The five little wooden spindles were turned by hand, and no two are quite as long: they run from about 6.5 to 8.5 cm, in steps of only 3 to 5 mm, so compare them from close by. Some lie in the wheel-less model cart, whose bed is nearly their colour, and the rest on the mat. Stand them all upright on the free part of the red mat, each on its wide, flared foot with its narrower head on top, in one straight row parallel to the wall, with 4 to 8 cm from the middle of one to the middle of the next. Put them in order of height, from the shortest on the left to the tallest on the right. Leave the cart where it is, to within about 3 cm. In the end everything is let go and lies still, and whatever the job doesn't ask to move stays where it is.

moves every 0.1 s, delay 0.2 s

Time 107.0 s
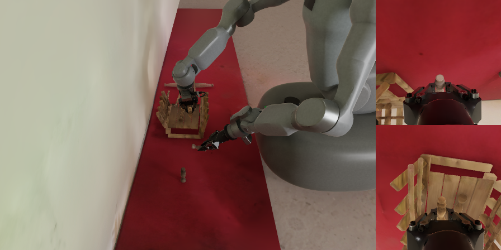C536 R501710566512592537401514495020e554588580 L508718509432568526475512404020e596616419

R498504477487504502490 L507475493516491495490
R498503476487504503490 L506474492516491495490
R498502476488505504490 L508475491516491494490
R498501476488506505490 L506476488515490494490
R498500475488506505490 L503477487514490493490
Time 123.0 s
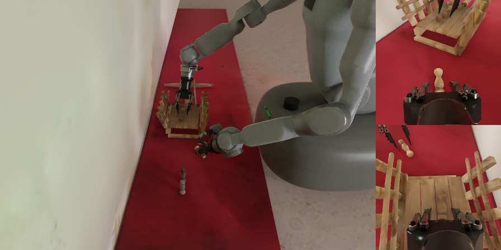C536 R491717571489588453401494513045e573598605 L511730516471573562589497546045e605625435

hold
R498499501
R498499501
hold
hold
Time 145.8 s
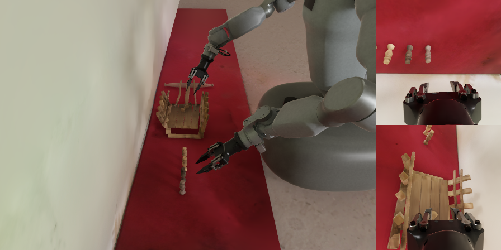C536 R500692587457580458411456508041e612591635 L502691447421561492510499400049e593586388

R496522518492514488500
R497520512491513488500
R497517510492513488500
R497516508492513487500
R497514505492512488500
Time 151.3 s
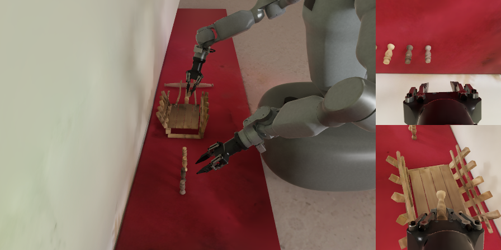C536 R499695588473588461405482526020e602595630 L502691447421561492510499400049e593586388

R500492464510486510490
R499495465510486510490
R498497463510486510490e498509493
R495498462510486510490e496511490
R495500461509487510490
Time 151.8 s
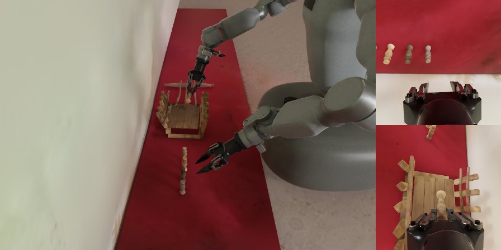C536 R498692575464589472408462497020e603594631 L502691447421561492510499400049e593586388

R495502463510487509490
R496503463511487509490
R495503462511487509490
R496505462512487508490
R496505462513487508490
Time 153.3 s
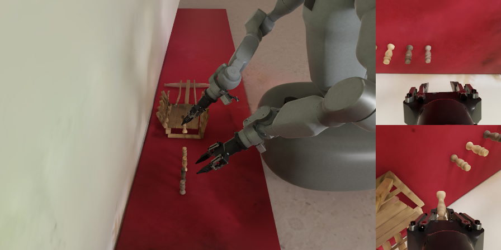C536 R493704528436577501457465417020e583609600 L502691447421561492510499400049e593586388

R504518487515490506490e500511474
R503516490516490507490e502512475
R504518491515491506490
R502516493513492506490
R501511497508495504490
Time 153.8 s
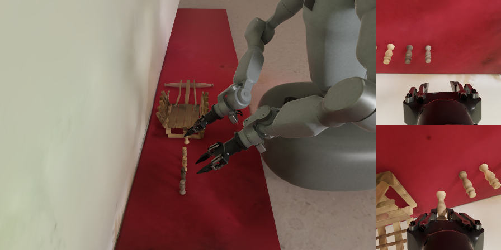C536 R494712521426567508477486404020e581614588 L502691447421561492510499400049e593586388

R500509498507496504490
R498508499508496506490
R500510498507496505490e510510484
R501507499504498502490e510509491
R499506502
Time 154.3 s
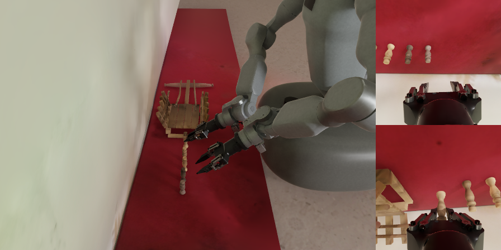C536 R494717520419558510487499401020e581616580 L502691447421561492510499400049e593586388

R496504501501500501490
R498506500
R499507500
R499504500
R499502501e505503498
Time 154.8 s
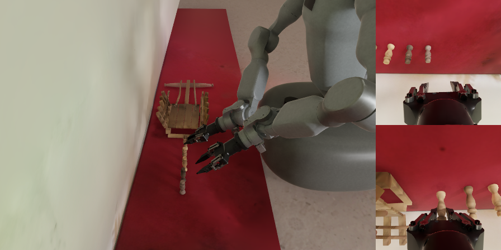C536 R493719520418557510488500401020e584618577 L502691447421561492510499400049e593586388

Re505503499
hold
hold
hold
hold
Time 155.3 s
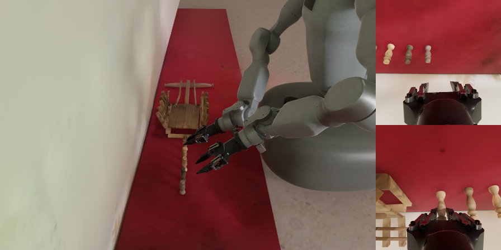C536 R493720520419557511487500401020e585619576 L502691447421561492510499400049e593586388

R500501500
R501503499
R501504499
R501504499
R500504500
R500505500
R501505501e508505496
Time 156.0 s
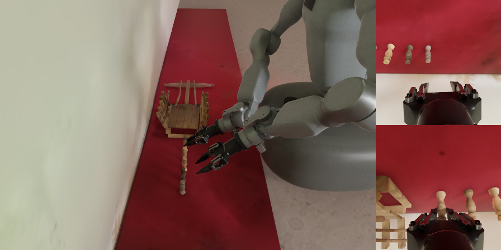C536 R493721520419557510488500401020e585620575 L502691447421561492510499400049e593586388

R500500500
R500500500500500500490
hold
hold
hold
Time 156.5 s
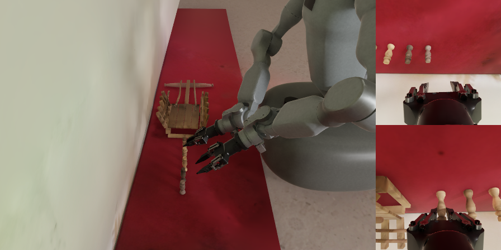C536 R492722520418556511488500401020e587621574 L502691447421561492510499400049e593586388

hold
R501500500500500500531
R501500500500500500531
R500500500500500500526
R500500500500500500508
hold
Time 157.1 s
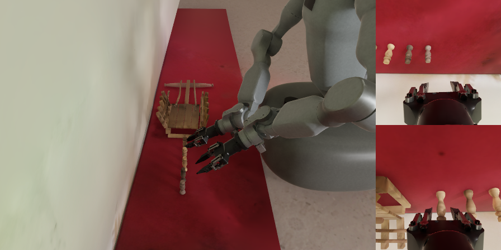C536 R493722520418556510488500401048e587621575 L502691447421561492510499400049e593586388

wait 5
R507492499
R514484499
R515477498
R514473499
R509469499
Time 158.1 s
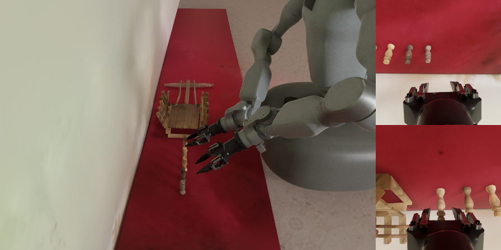C536 R497716519418556511487501401049e587620579 L502691447421561492510499400049e593586388

R506468499
R503468500
R503468500e502496517
R503469500e504497515
R503471501
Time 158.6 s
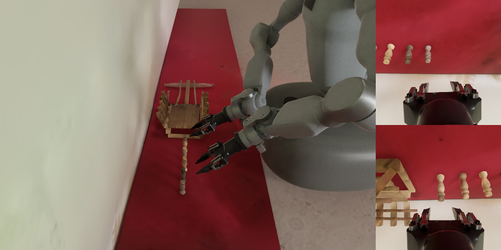C536 R500701519418556511488501401049e586617588 L502691447421561492510499400049e593586388

R502475500
R500477500
R500487500
R499495501
R499500502
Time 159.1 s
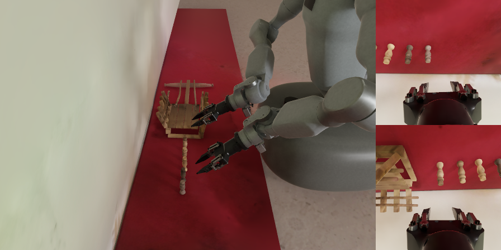C536 R501689519418556510488500401049e586615593 L502691447421561492510499400049e593586388

hold
hold
hold
hold
hold
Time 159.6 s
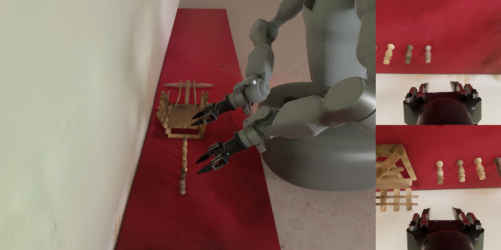C536 R501689519418556510488500401049e586615593 L502691447421561492510499400049e593586388

hold
hold
hold
hold
hold
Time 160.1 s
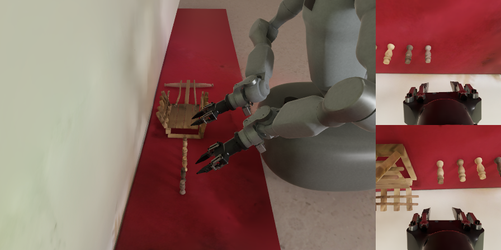C536 R501689519418556510488500401049e586615593 L502691447421561492510499400049e593586388

hold
hold
hold
hold
hold
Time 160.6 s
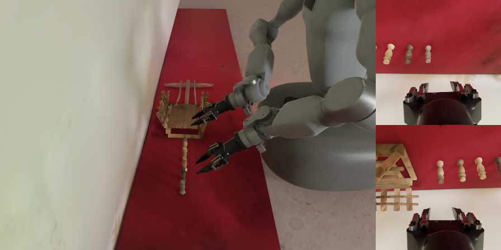C536 R501689519418556510488500401049e586615593 L502691447421561492510499400049e593586388

done
